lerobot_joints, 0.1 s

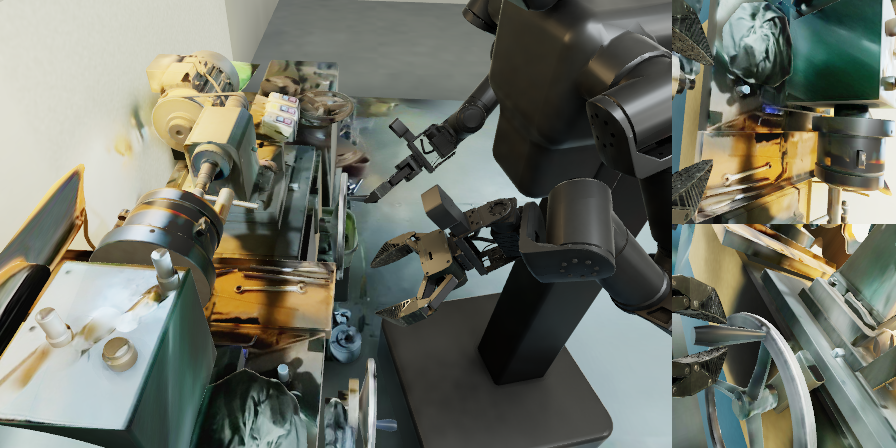R joints 54 -33 10 -117 -65 -11 0, 242 -232 1, 83 24 -51, -18 -75 -64, 28. L joints 23 18 19 -160 53 78 22, 371 222 196, 79 -14 -60, -16 -99 2, 95. Camera 516 666 790, -15 -71 -68, -98 19 2
{"right_j1.pos": 54.2, "right_j2.pos": -32.9, "right_j3.pos": 9.6, "right_j4.pos": -116.7, "right_j5.pos": -64.9, "right_j6.pos": -11.3, "right_j7.pos": -0.1, "right_grip.pos": 29, "left_j1.pos": 22.7, "left_j2.pos": 18.0, "left_j3.pos": 19.3, "left_j4.pos": -160.1, "left_j5.pos": 52.5, "left_j6.pos": 78.5, "left_j7.pos": 22.2, "left_grip.pos": 100}

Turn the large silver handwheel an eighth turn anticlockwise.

{"right_j1.pos": 54.2, "right_j2.pos": -32.9, "right_j3.pos": 9.6, "right_j4.pos": -116.7, "right_j5.pos": -64.9, "right_j6.pos": -11.3, "right_j7.pos": -0.1, "right_grip.pos": 17, "left_j1.pos": 22.7, "left_j2.pos": 18.0, "left_j3.pos": 19.3, "left_j4.pos": -160.1, "left_j5.pos": 52.5, "left_j6.pos": 78.5, "left_j7.pos": 22.2, "left_grip.pos": 100}
